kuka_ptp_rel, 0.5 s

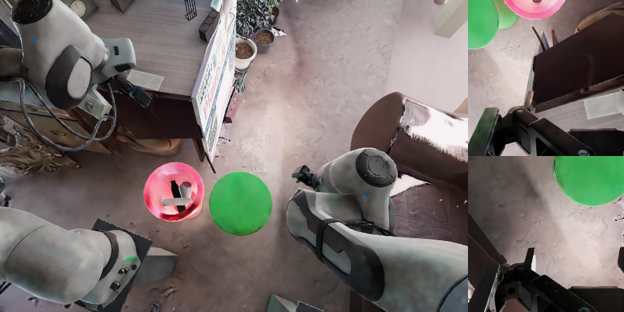R joints 8 -8 17 -161 8 161 33, 375 -166 292, 11 7 -99, 27 96 10, 88. L joints -3 -24 14 -156 2 143 20, 420 397 409, 19 -4 -98, 18 98 0, 88. Camera 124 -16 1041, 34 13 -93, 35 -94 0

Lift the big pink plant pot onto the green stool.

R: PTP_REL {A1 17.30, A2 22.34, A3 -7.11, A4 10.27, A5 -12.50, A6 10.05, A7 23.42}
L: PTP_REL {A1 -3.31, A2 19.12, A3 3.71, A4 0.35, A5 -10.83, A6 11.06, A7 14.85}
